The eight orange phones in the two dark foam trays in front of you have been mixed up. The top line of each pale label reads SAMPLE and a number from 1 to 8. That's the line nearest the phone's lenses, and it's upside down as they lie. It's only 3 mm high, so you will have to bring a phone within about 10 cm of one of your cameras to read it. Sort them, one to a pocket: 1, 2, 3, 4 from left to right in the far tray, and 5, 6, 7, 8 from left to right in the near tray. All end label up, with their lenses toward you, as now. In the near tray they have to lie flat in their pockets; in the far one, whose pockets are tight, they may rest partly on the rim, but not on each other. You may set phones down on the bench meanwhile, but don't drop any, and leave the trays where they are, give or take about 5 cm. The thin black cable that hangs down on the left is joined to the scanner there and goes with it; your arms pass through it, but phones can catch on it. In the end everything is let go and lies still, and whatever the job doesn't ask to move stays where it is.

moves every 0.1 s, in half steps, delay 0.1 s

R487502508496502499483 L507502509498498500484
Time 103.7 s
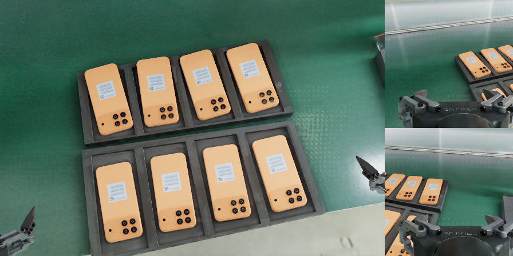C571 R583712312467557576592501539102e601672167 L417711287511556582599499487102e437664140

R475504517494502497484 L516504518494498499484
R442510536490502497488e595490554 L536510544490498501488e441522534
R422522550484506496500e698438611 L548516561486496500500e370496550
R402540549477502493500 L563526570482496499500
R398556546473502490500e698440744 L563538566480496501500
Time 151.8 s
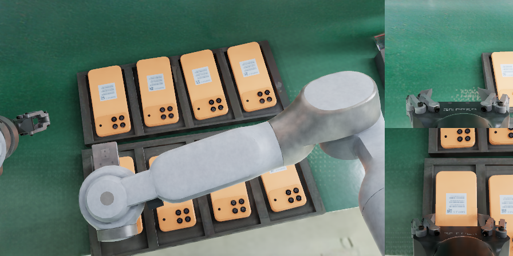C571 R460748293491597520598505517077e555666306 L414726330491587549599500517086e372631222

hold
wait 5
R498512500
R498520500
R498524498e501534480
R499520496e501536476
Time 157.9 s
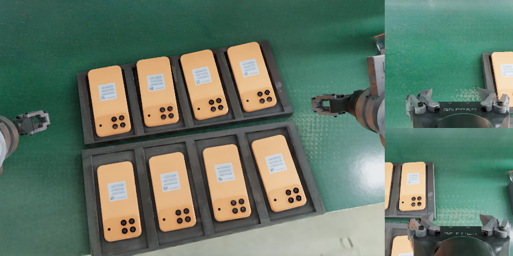C571 R569726341493587549599499516085e649629261 L414726330491587549599500517086e372631222

hold
hold
hold
hold
hold
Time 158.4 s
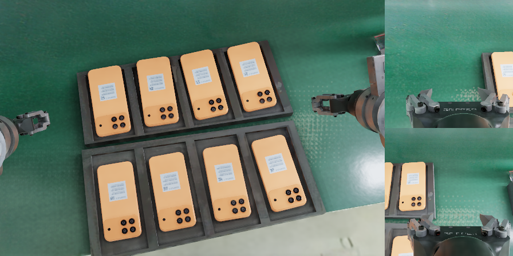C571 R569726341493587549599499516085e649629261 L414726330491587549599500517086e372631222

hold
hold
hold
hold
hold
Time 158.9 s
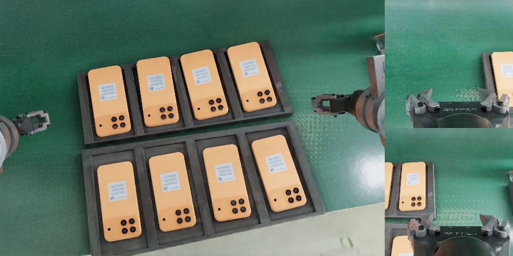C571 R569726341493587549599499516085e649629261 L414726330491587549599500517086e372631222

done
